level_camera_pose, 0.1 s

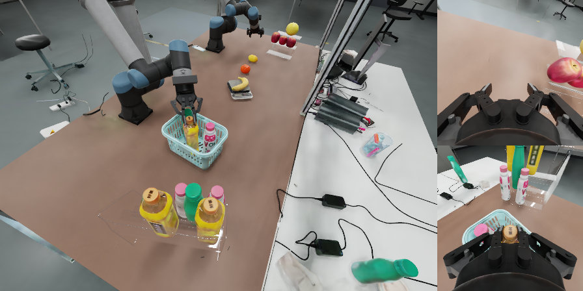R -87 525 558, 18 71 -68, -97 0 -25, 29. L 376 627 1794, 32 76 57, 94 -18 -28, 85. Camera 759, 5 78 63, 100 -7 0
R478631390518571432403500475029 L594657698532576557594482472085

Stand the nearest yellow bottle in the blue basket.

R478632389517571432403500475000
